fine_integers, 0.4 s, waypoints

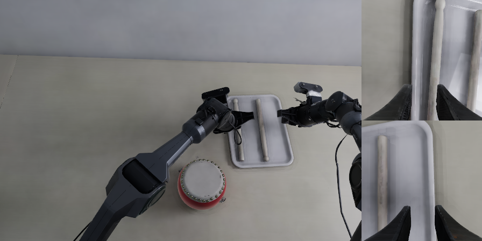R 483 -283 59, 30 28 -91, 7 -96 -28, 24. L 452 -89 70, 32 -31 -90, 8 -93 35, 24. Camera -10 57 944, 47 1 -88, 4 -100 1
48281,-28298,5868,-28193,-417,-4458,2444,45158,-8904,7003,27613,1995,4356,2448

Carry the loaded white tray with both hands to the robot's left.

48155,-28691,5928,-28130,-451,-4568,2500,44921,-9153,6179,27897,1960,4335,2500
